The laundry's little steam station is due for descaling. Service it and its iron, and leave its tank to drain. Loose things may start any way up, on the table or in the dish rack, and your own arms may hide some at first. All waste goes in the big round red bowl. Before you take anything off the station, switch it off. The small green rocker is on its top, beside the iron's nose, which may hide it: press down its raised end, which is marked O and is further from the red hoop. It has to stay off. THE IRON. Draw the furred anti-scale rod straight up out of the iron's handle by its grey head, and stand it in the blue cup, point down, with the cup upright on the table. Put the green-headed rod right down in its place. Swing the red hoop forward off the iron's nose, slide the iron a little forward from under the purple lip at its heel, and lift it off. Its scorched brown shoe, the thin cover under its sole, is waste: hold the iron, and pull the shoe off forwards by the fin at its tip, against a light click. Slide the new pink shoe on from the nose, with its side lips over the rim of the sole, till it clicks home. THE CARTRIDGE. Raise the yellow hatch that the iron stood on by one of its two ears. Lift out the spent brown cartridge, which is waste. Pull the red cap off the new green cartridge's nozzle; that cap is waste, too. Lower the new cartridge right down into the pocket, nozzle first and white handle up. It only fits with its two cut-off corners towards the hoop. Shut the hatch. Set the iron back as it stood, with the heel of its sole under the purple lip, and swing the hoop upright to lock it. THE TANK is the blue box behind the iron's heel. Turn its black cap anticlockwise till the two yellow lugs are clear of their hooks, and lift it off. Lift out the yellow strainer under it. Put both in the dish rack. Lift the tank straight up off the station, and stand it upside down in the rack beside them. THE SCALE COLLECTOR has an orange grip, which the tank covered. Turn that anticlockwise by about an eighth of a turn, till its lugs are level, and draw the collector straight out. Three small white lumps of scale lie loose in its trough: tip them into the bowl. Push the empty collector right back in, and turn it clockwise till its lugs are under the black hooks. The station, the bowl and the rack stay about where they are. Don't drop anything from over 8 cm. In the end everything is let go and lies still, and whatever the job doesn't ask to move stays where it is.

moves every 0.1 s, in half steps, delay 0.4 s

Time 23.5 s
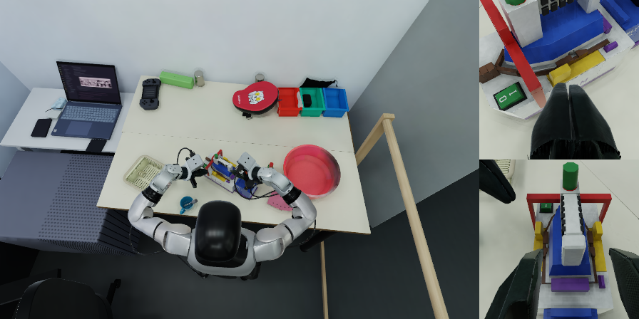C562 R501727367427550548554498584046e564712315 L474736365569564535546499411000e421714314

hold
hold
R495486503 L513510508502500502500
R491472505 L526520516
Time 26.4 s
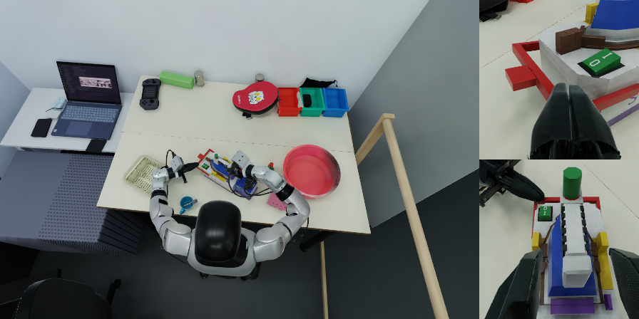C562 R496730371427549548554499584046e560714319 L462751382588518545545501411000e434729319

R493508507498500502500 L498482498
R484516512498498502500 L499468494
R475522518 L482462485
R472524524 L469462481
R472520522 L472474487
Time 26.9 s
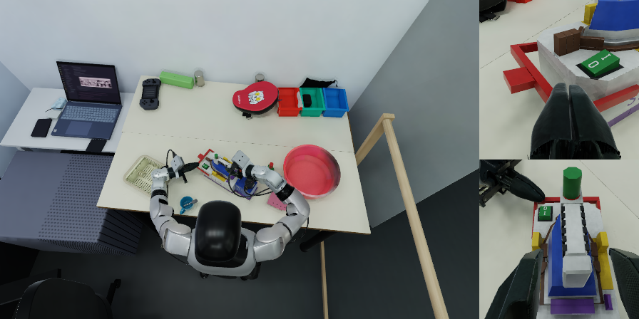C562 R495730371427549548554499584046e559715320 L462750382588518544545501411000e434729319

R478518521 L487486496
R489508514500500498462 L496494499
R496502510502500498462 L494498499
R499498504502500500476 L494498501
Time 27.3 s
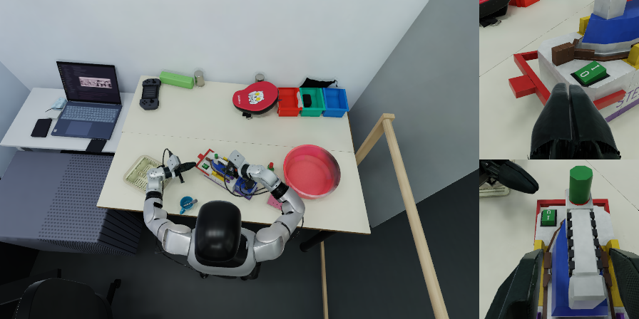C562 R490735373426549546553501585046e555717322 L458745379588518544545501411000e429728315

R498498502502498500489 L494498501
R498498502500500500489 L496500499
R500498502500500500489 L496500499
hold
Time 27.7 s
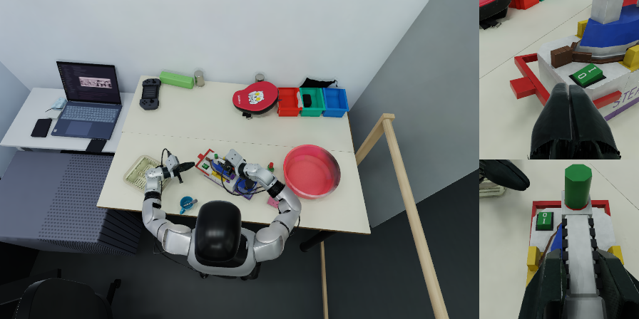C562 R489736375427550546554501584020e553717323 L458744379588518544545501410000e429728314

hold
hold
hold
R491494507 L510488491504506503534
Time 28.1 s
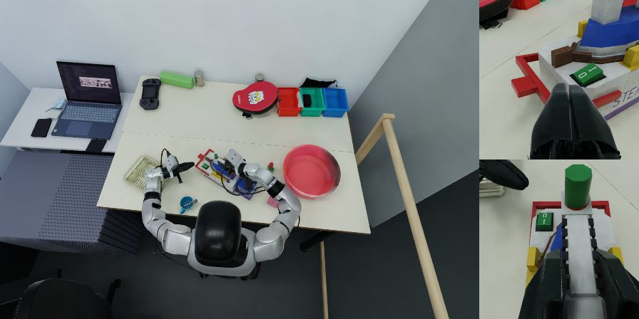C562 R488736375426550546553501585020e553717323 L458744379588518544545501411000e428728314

R482492511502500502490 L521478485506512503534
R484494510 L544452469513526508524
R493494505 L562434456518536511506
R498476502 L574424445522544516500
R498460500 L578424444522544514500
R500434500 L562440454516536511500
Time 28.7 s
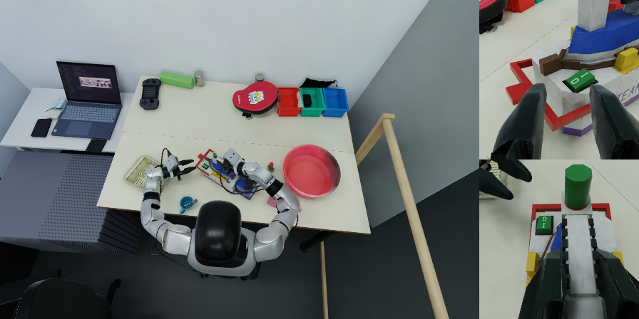C562 R487736376427550546554501584020e552717324 L460741377590518540540504409030e427727313

R498414502503498505490 L546454465513528508500
R506408513508488503490 L523476484508514503500
R518412525510478502490 L511488494504506501500
R545428522519454497490 L502496498
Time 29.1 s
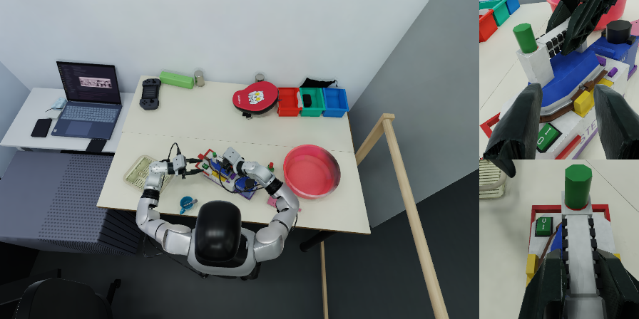C562 R487733376427552546554501584020e551714326 L473727368596522518514520403033e424723313

R563438510530436493490 Le494490499
R572464469534428489490 Le494488499
R564480430532426489490
R542494418526440492490 L501498504
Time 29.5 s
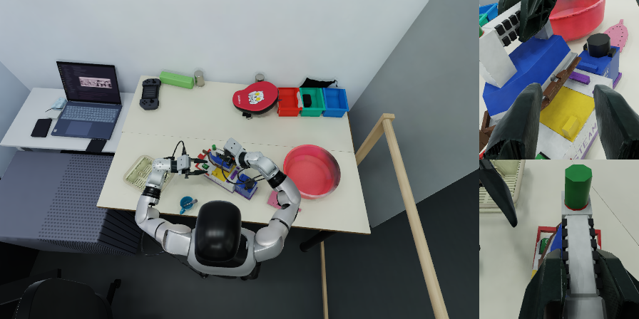C562 R489720378423550539544499590020e552707328 L475725365596524513507523403033e424721314

R524496431519458495490 L497498504
R507492461512478500490
R501486484508490503490
R498488498506496503490
